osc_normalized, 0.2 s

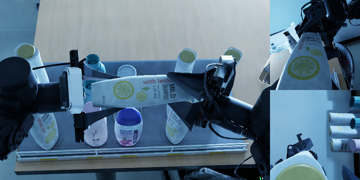R 342 -97 323, 48 88 -5, 0 -5 -100, 80. L 333 6 324, 8 -100 3, -91 -9 -41, 51. Camera 5 1 872, 52 -4 -85, -1 -100 4

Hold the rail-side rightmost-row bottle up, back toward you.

[-0.004, -0.001, 0.019, 0.000, -0.006, -0.013, -0.89, 0.001, -0.002, 0.001, 0.064, -0.651, 0.027, 0.74]
